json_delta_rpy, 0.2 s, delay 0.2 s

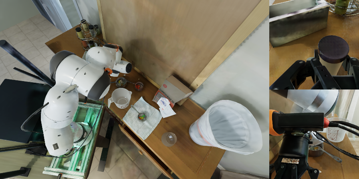R 19 597 53, -74 45 -50, 51 86 0, 42. Camera 381 -52 909, -6 45 -89, 99 15 1

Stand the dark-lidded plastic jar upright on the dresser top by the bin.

{"arm": {"position": {"x": 24.1, "y": -16.2, "z": 47.2}, "rotation": {"roll": 0.2, "pitch": 0.1, "yaw": -1.7}, "grip": 0.02}}
